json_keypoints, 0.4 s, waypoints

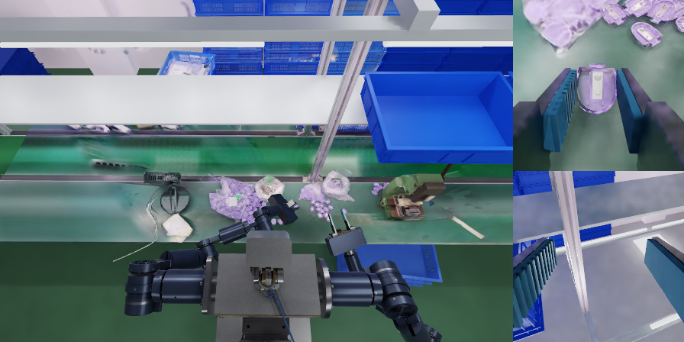R 323 -316 266, 87 31 38, -34 94 0, 54. L 454 -171 44, 40 -65 -65, -85 -53 0, 25. Camera -101 21 1365, 51 2 -86, 1 -100 -1
{"right": {"points": [218.1, -353.9, 220.7, 335.2, -351.3, 266.1, 310.0, -281.4, 266.3]}, "left": {"points": [405.7, -94.0, 122.3, 434.8, -183.4, 44.4, 472.9, -159.5, 44.2]}}

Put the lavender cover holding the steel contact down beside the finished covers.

{"right": {"points": [218.1, -353.9, 220.7, 335.2, -351.4, 266.1, 309.9, -281.3, 266.3]}, "left": {"points": [387.0, -101.8, 97.1, 419.1, -189.4, 19.5, 448.7, -171.8, 19.7]}}
